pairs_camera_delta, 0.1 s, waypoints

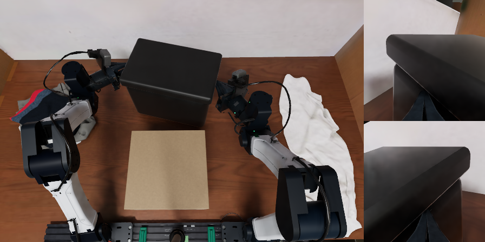R 122 -128 702, -54 -72 44, 83 -37 41, 0. L -189 -201 738, 84 -50 22, 53 69 -48, 0. Camera 813, -1 -41 -91

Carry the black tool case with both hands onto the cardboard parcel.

R: position x=-23 y=-12 z=-72 rotation rx=+3.5 ry=-1.1 rz=-1.8 | L: position x=+21 y=-5 z=-68 rotation rx=+3.0 ry=+0.2 rz=+2.2
